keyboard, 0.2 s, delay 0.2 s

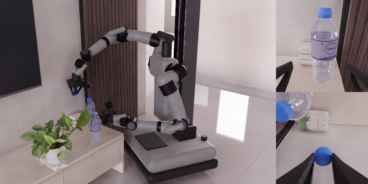R -390 673 1829, -16 98 12, -59 0 -81, 28. L -246 804 1795, -79 -1 61, 61 0 79, 89. Base. Camera 913, 0 34 94, 100 0 0

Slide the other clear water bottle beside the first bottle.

R> x10 L> a3 r1 w2
